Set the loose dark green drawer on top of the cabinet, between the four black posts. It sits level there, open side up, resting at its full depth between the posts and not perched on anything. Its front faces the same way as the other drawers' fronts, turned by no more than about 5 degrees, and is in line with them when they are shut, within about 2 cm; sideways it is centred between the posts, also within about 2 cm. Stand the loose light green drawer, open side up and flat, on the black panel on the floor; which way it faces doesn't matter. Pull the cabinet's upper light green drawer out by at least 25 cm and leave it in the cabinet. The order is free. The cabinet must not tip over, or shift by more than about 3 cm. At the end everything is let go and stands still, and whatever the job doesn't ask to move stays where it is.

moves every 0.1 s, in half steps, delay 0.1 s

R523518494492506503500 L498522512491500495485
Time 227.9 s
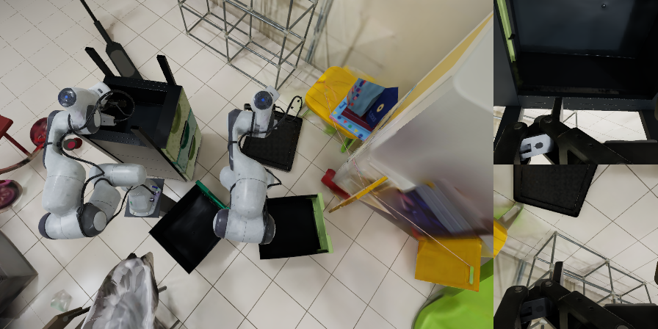C571 R515772415502589545400501501089e498725268 L336770422500588548400497505088e345725272

R545538487487510504500 L495546527483500489485
R556544484482514504500 L494554533480500487486
R572554479478516504500 L495566545472502484481
R580558476476518503500 L498568557470504480481
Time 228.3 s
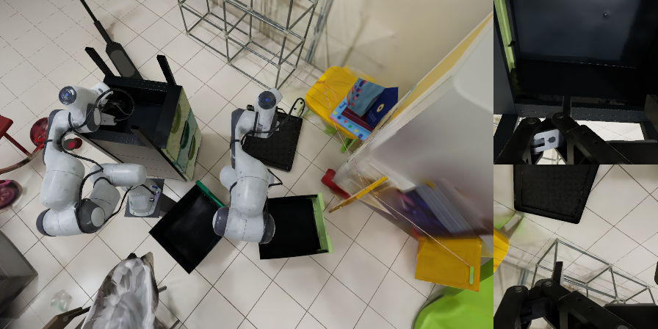C571 R520777413501592540400498506089e497723270 L335777423503591541400502503072e343720277

R584560476475518505500 L497566563468504479482
R586562472475518505500 L500570565469504477483
R585564470475516505500 L504572563469504477484
R582562468476516503500 L506572557469506477485
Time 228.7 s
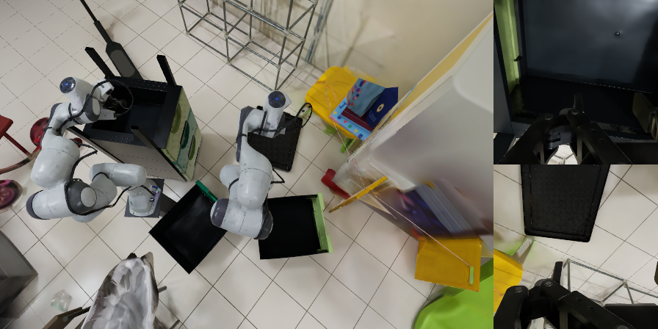C571 R530787410500595530401495516089e495718275 L334788428513596526401513503038e340710293

R581560465476514503500 L514572548471506478488
R580560463477514502500 L520570540472508476488
R580558463479514502500 L525568531473508475488
R579560460480514503500 L533568519474510473492
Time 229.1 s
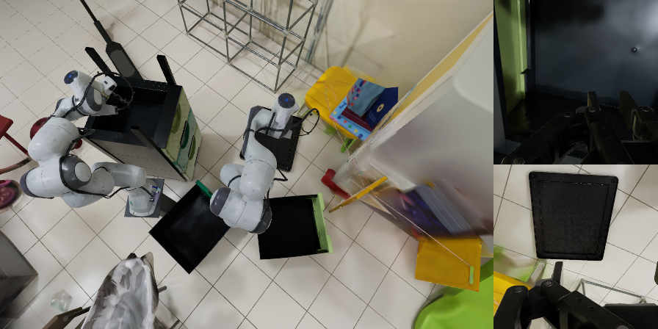C571 R540797404499598520403494525089e495713282 L337801433524596513403524503027e337703310

R579560460480514503500 L538568513474510473493
R578560462481514502500 L543568509476512472493
R578562462483512502500 L548568502478512473496
R579564460483512502500 L553568498479512471495
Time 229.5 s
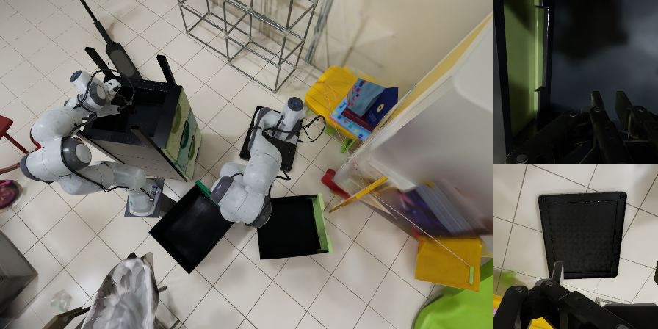C571 R548806398497599512406493533089e496709289 L343812432537593500407537504019e336700324

R578564457483512502500 L555566494479512471500
R577564454484514501500 L556566493481512472495
R576564454486512502500 L553566493481512472500
R574562453486512502500 L553566493481512472500
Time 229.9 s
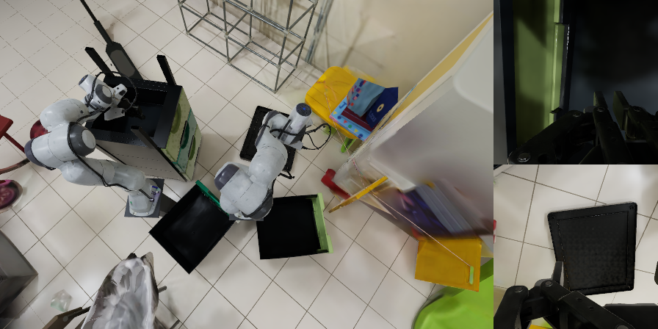C571 R557816391495600505409493541089e498705296 L351822429550586489414550504010e339700338

R571562449486512502500 L552568495481512472500
R571564445487512500500 L552570495481512472500
R570564444487512500500 L551572497480512474500
R567564440487512500500 L555570497481512472492
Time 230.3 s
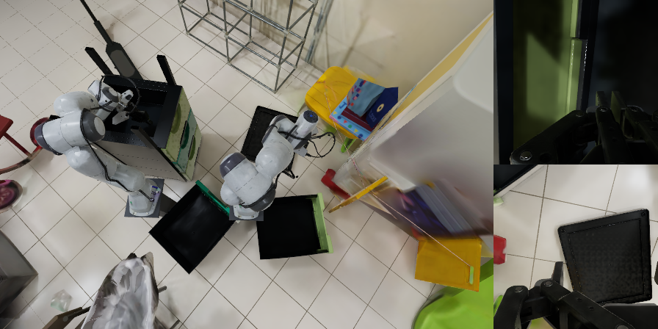C571 R564826384493600501413493548089e501702304 L359832425561576478422563503010e343702353

R563566438487512500500 L560568497481510472492
R562564437487510500500 L563566496482510470493
R561564435488510501500 L570556495484508469500
R560566432488510501500 L576546496483506467500
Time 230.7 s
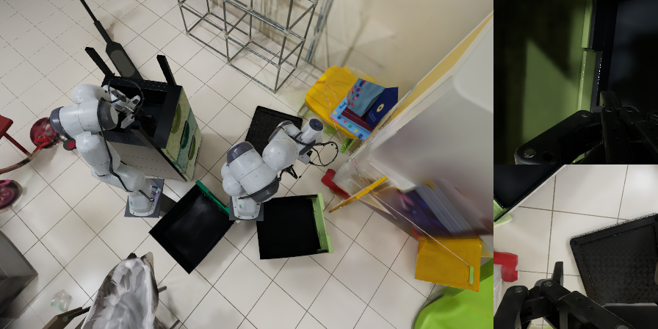C571 R570836375491600497417494555089e506700312 L369841422569565468431573499002e349707368

R561564430489510499500 L578536497485504468500
R557564428489512499500 L581520499486502466490
R555562427489512499500 L583510500487498464497
R551562427489512499500 L586500499487496464498
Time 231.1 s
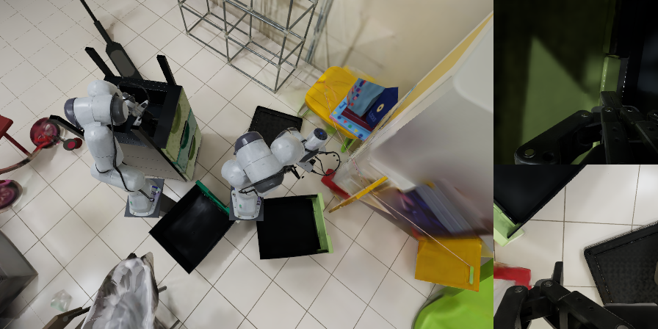C571 R576845365490599493421496561089e511700321 L382846420577551461443582494000e353714379

R549560426491512500500 L588496500489496465500
R547560423493514501500 L589494498489496465500
R545560422493514501500 L593492498490494463500
R544558419492514498500 L590490499491494466500
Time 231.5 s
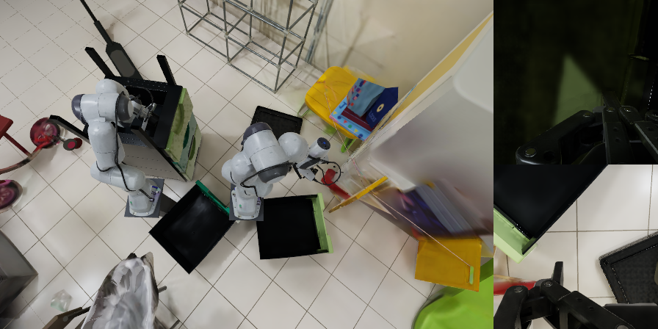C571 R581854355489599491426498567089e518701330 L394846418584536460456589488000e355719385

R541558416492514498500 L586490499491496466500
R540556415492514498500 L579488500491496469500
R539554412493514496500 L534490508500500482500
R538554409493514496500 L492494516510502494500
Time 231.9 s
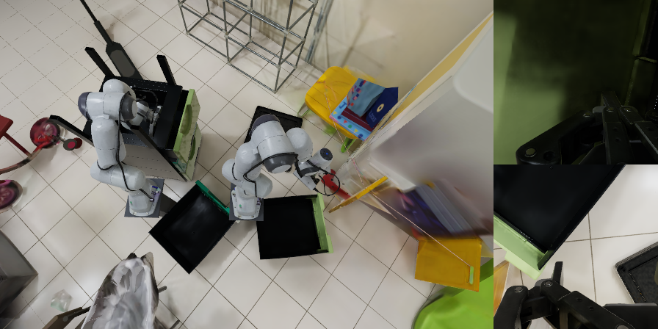C571 R584861343489599489431500573088e525703339 L405846416588524459467593483000e357723389

R534552412493514496500 L461494523516504504500
R531552413495514497500 L436494523521508511500
R531554413496514498500 L420496520525512517500
R531554415497512496500 L415492517528514519500
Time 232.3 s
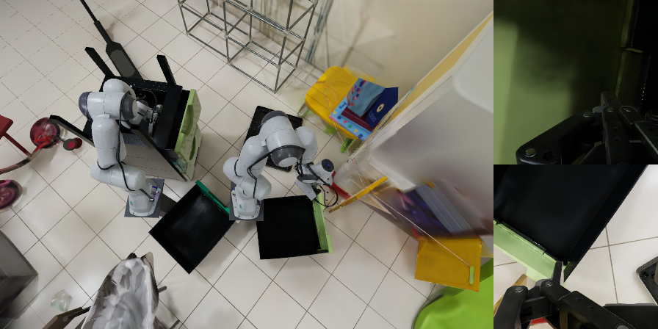C571 R588868330490599488438503578088e533708345 L399847419586530459463593491000e356722389

R529554414497514496500 L416488515530514520500
R527554413499514497500 L417488513529514522500
R525554416500514496500 L418490512527514521500
R526554414502514496500 L417490509527514521500
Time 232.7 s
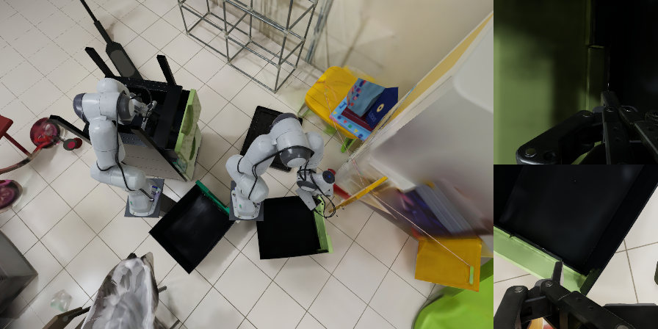C571 R590876317491599488444505583088e543713344 L387848423579545459453588506000e354719385

R526556414503514495500 L416492506527514521500
R525556416503514495500 L419494505527514521500
R523558415503514495500 L420492502529514522500
R522558417504514493500 L421488500530516520500
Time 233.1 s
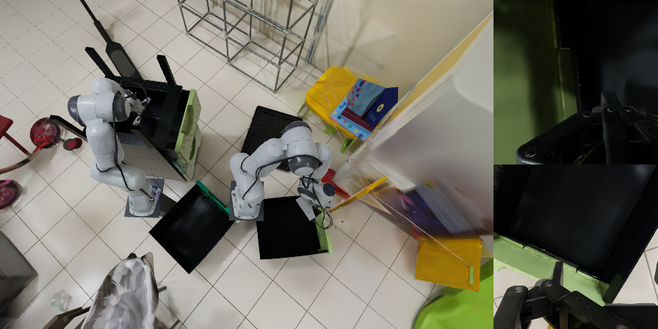C571 R592883305492599489450505587088e553719337 L375849426571559461444581520000e352715381

R522558419505514494500 L424486499528516519500
R522560417506514492500 L435472500528518519500
R522560417506516492500 L443462502528520516500
R522560417505516491500 L451452504528520516500
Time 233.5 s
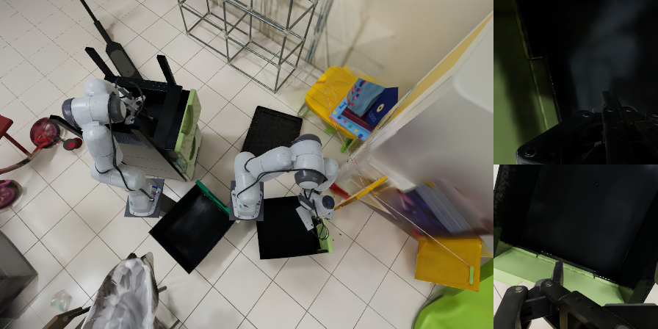C571 R594890292494600492457505590088e560725325 L364848429562570465439571535000e350712376

R520562418505516489500 L466436505528522515500
R520562418505514489500 L479422505528526512500
R519562420506514488500 L491414504527528509500
R517562419506514488500 L499406506527528509500
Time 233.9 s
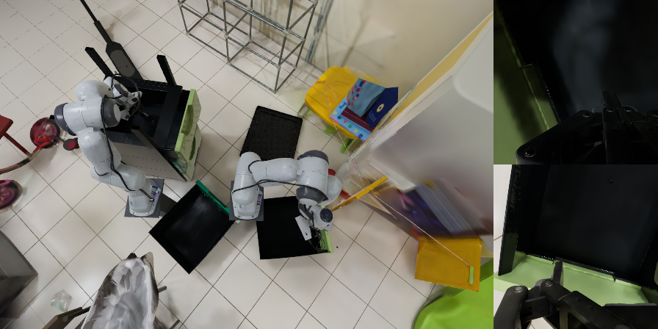C571 R595898280498600495465504593088e564733311 L359839432553578467439562550000e348707367

R517562419506514488500 L502402505527528509500
R517562419507514486500 L504398506525528508500
R516546443505510489500 L504424500517520506500
R517548441505510489500 L507424499517520506500
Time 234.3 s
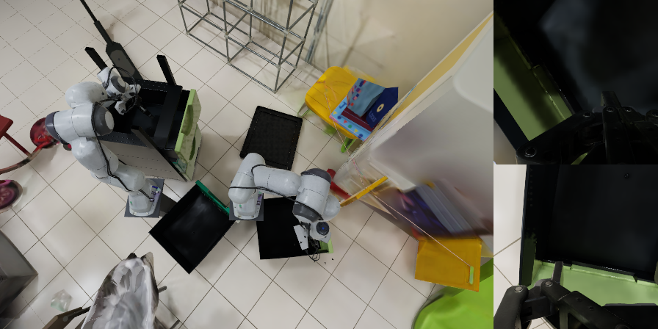C571 R595906269503600498472503596088e563740296 L360826435546584471445553565000e346703357

R516550438505510487500 L510422498517522506500
R520554431506512485500 L513414500518526509500
R515560422506512483500 L520410501520528510500
R511564413506514483500 L526410502520530510500
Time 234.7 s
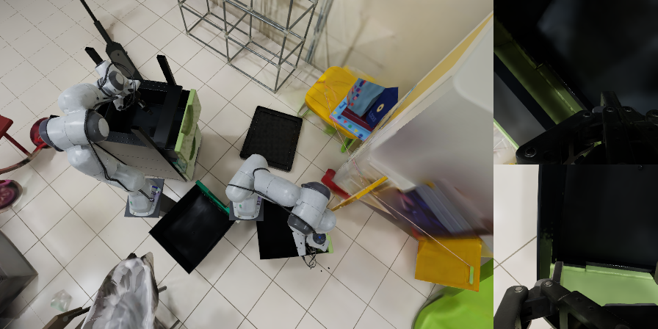C571 R596912260508600500479502598088e560747283 L361816437540588474451544575000e345700348

R512564412506514480500 L527414500520530510500
R514566413506514480500 L540424496520532513500
R514566415504512479500 L549432492522534514500
R516554434505510482500 L544448489519530512500
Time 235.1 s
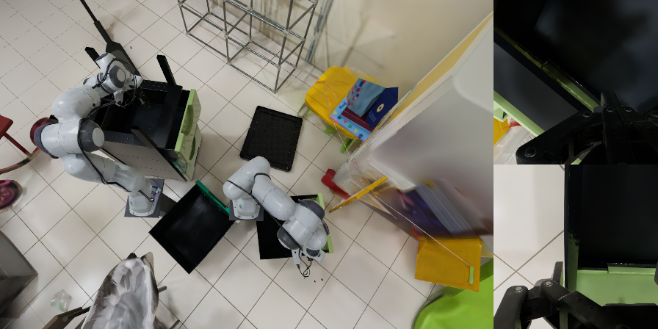C571 R595920247515599502487500599088e553756270 L367806437532592478462534586000e343699341

R518536457502506488500 L557462486519530515500
R519520481500502491500 L564474481521532515500
R521506495498498495500 L557484482518526514500
R522498500498496495500 L566490476519526515500
